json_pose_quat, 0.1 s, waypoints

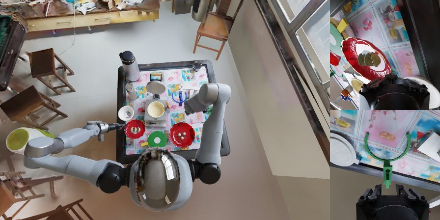R 449 -400 154, 22 -59 -77, 94 35 0, 34. L 369 263 105, 25 -62 -74, 39 77 -51, 2. Camera 19 -27 1361, 34 -2 -94, -8 -100 0
{"right": {"position": [0.449, -0.400, 0.154], "rotation": [0.276, 0.537, 0.774, -0.193], "gripper": 0.034}, "left": {"position": [0.369, 0.263, 0.105], "rotation": [0.187, 0.150, 0.921, -0.307], "gripper": 0.002}}

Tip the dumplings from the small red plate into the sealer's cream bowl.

{"right": {"position": [0.449, -0.400, 0.153], "rotation": [0.275, 0.537, 0.774, -0.192], "gripper": 0.035}, "left": {"position": [0.374, 0.136, 0.139], "rotation": [0.123, -0.136, 0.940, -0.288], "gripper": 0.000}}
